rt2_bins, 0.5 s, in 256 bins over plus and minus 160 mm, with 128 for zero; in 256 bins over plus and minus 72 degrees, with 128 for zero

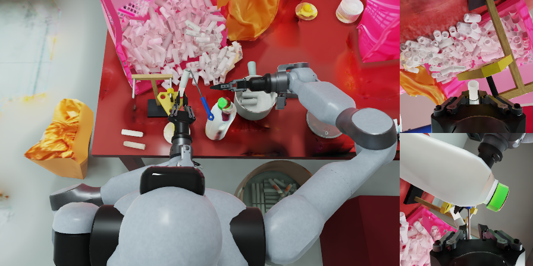R 501 -89 229, -5 100 -8, -43 5 90, 22. L 504 21 182, 100 4 -8, -1 95 32, 16. Camera -39 -33 1208, 36 -1 -93, 0 -100 1

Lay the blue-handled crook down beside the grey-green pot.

0 128 129 127 128 128 128 190 128 128 128 128 128 128 255
